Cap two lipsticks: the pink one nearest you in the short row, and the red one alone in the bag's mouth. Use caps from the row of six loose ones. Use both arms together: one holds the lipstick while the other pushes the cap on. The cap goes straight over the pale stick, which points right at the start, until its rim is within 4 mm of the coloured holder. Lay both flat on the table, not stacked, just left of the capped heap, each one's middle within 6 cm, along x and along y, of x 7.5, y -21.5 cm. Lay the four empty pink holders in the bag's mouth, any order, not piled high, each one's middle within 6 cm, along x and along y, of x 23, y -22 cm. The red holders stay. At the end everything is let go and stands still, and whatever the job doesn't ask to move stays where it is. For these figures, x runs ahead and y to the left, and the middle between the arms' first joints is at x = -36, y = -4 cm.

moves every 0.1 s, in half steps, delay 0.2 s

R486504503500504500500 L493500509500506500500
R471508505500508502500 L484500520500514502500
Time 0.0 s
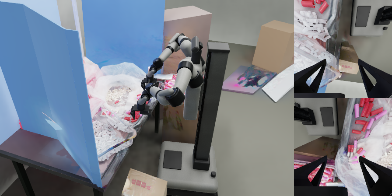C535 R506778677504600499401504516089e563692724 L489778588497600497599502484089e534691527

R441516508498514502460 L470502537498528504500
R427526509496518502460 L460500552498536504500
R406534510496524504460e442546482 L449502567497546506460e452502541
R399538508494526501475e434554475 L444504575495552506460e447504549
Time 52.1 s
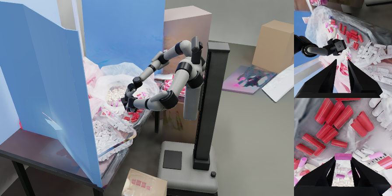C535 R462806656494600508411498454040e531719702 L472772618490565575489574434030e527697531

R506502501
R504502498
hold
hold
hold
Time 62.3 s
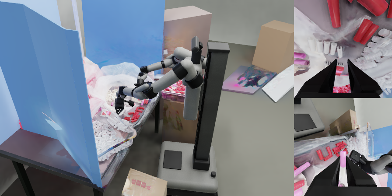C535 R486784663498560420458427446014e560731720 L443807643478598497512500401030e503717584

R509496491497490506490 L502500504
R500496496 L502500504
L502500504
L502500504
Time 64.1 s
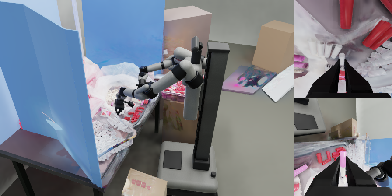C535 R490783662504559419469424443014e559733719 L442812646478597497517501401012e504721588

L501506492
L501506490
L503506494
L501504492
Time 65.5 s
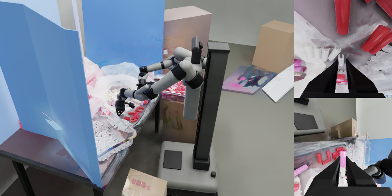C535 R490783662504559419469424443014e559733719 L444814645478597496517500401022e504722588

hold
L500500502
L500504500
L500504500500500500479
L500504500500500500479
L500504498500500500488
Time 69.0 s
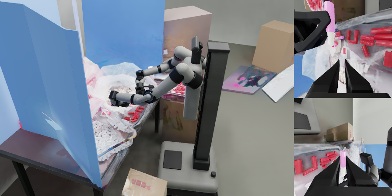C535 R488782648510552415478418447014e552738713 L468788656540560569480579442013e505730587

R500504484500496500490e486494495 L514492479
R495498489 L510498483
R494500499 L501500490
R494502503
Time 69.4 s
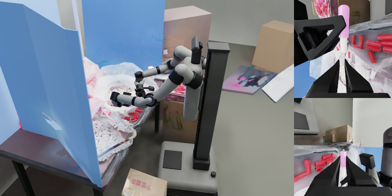C535 R488783644513551415481417448014e550739711 L472786656543555572480583448013e507734584

R494502503 L502496502
R496504504 L502496502
R496502502 L502496502
hold
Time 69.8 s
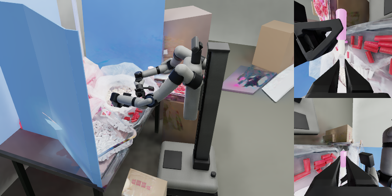C535 R488783644513551415481417448014e549738711 L472786654543555571480583448013e507734582

hold
hold
hold
L503500494
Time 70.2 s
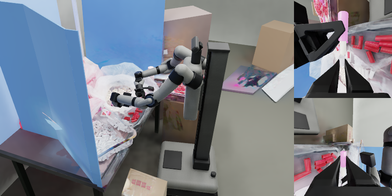C535 R488783644513551415480417447014e549738711 L472786655543555571480583448013e507734582

L507500487
L508500485
L505502486
L503500492e495484485
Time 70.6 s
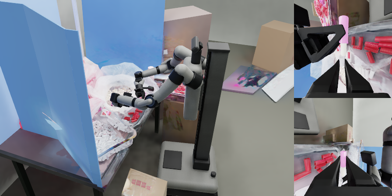C535 R488783644513551415480417447014e549738711 L473785654543555571479583448013e507734580

L501498494e493480487
L497494492
L495492489
L499494494
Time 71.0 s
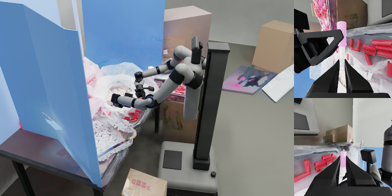C535 R488783644514551415480417447014e549738711 L475785652544556570479583448013e507733577

L501496494
L501496494
L499496494
L498498496
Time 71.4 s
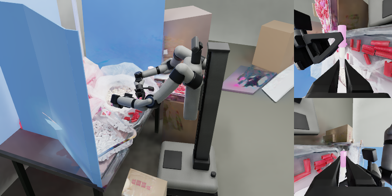C535 R488783644513551415480417447014e549738711 L475784651544555571480583448013e507732575

hold
hold
hold
hold
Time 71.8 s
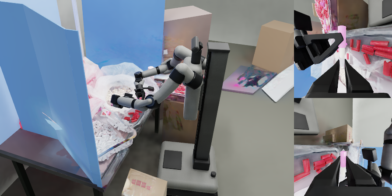C535 R488783643513551415480417448014e549738711 L475784650544555571480583448013e507732573

L498498498501492506490
L500498498503482510490
L503498492505476513490
L503496490507474515490
L509500489509472515490e539500416
L511502491509472515490e542498424
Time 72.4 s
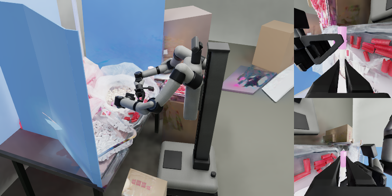C535 R488783644513551415480417448014e549738711 L475784650529557577479582447013e511731561

L515502491505480511490
L515504493503486506490
L510502497502492502490
L510502497
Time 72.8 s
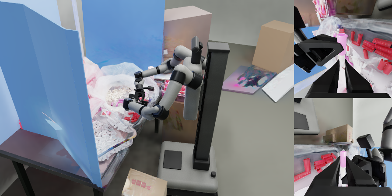C535 R488783644513551415480417447014e549738711 L476783649510555583479582447013e518731548

L512502497
L514502497
L512502499
L514502497
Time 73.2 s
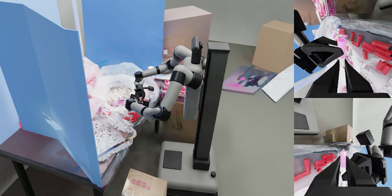C535 R488783644513551415480417447014e549738711 L478783648507555583479582447013e520731545

L512502499
L510502501
L510502503
L510502503
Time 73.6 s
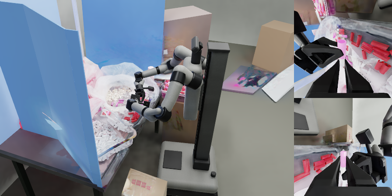C535 R488783643514550415480417448014e549738711 L479783647506555583479582447013e521731543

L510504503
L510502503
L510502503
L508502503
L508502503
L508502503502502498518
L508502503502502498518
L508502503500502498515
L502498504
hold
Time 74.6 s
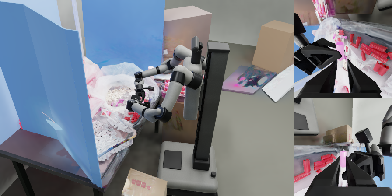C535 R488783643514550415480417448014e549738711 L480784647507555583480582447027e521731543

L502496502
L502496502
R493506511508500501490 L497490490498494502500
R488512519516500500490 L494484477494490503500
R478526540532500499490 L472482463487482505500
R472534555544500499490 L448488454483474506500
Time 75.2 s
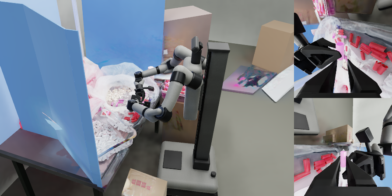C535 R488783644514552416481418446014e548737711 L480783646505556582481582445029e522730542

R469538567554498500490 L437496463483474508500
R467540569558496500490 L444504476487480507500
R465546571559496498490 L463500490493490505500
R465546563557496498490e454458475 L476496496498494504500
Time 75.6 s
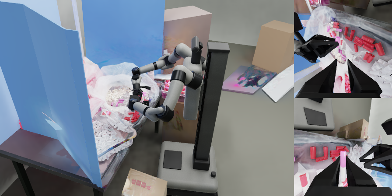C535 R483789653514573433480436426014e544730712 L475782640494563577487576436029e523725537

R468550553557496498490e457470469 L481496494
R469550551556494500490 L482496496
R478548534546496499490 L482496496
R490548517536496498490 L482496496
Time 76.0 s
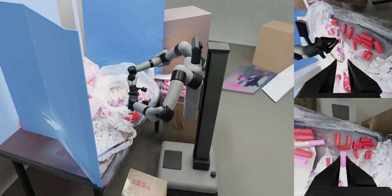C535 R475800670516595475480478404014e535722708 L472783639491565575489575434029e523725537

R500542504520496498490 L486496497
R504538496506498499490 L490496497
R509526495500498498514 L494498499
R508514497498500498512
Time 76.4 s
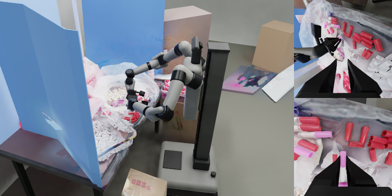C535 R471808674516599497482500402014e530723702 L471783639490565575489574434029e523725537

R503504494498498498510
R502502496
R505502494
R504502496
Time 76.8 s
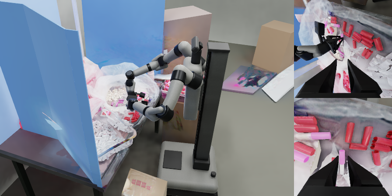C535 R472811674517598497481500402025e530725701 L470783639489565575489574434029e523725537

R504500496
R502502496
hold
hold
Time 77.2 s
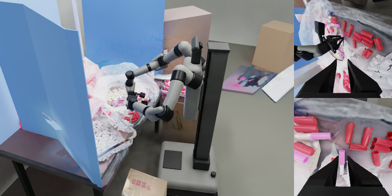C535 R472811674517598497482500402025e530725701 L470783639489565575489574434029e523725537

hold
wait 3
R500486502
R500474502
R500452502
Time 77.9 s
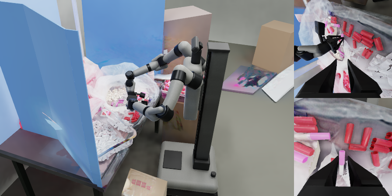C535 R472811673518598497482500402025e530724701 L470783639489565575489574434029e523725537

R498438504
R502428504503502514540
R509424507505502525540
R523424506505502527530
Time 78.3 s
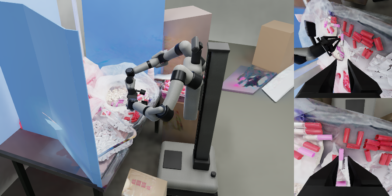C535 R473802672516599497483499401032e532719705 L470783639489565575489574434029e523725537

R525428511507504527511
R519442510506502521500
R513460509505502515500
R505482509503504508500
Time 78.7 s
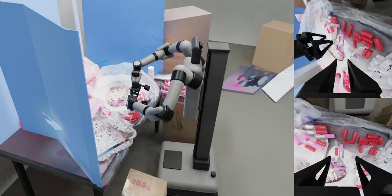C535 R477787671498600499483499401069e543708716 L470783639489565575489574434029e523725537

R504494502
hold
hold
hold
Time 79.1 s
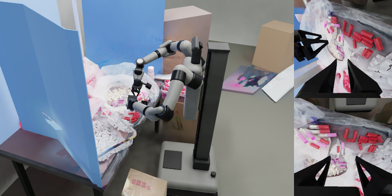C535 R478784673494600501482500402069e546705719 L470783639489565575489574434029e523725537

hold
hold
hold
hold
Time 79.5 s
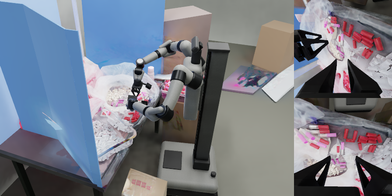C535 R478784672494600501482500402069e546704719 L470783639489565575489574434029e523725537

hold
hold
hold
hold
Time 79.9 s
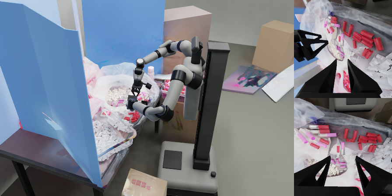C535 R478784672493600501482500402069e546704719 L470783639489565575489574434029e523725537

hold
hold
hold
hold
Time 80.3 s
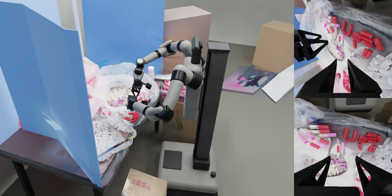C535 R478784672493600501482500402069e546704719 L470783639489565575489574434029e523725537

done
